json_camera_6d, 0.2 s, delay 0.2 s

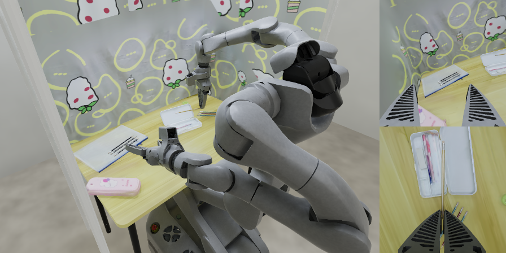R 71 -117 1364, 0 83 56, -38 -51 77, 5. L -174 70 891, -59 -13 79, 81 -7 59, 119. Camera 765, 0 -83 -56
{"right": {"position": [0.071, -0.117, 1.364], "rotation": [-0.927, 0.210, -0.312, -0.376, -0.515, 0.771], "gripper": 0.005}, "left": {"position": [-0.174, 0.070, 0.891], "rotation": [0.026, -0.989, -0.148, 0.806, -0.067, 0.589], "gripper": 0.119}}

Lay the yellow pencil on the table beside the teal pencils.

{"right": {"position": [0.182, -0.170, 1.415], "rotation": [-0.999, 0.025, -0.037, -0.044, -0.558, 0.829], "gripper": 0.001}, "left": {"position": [-0.174, 0.070, 0.891], "rotation": [0.026, -0.989, -0.147, 0.806, -0.067, 0.589], "gripper": 0.119}}
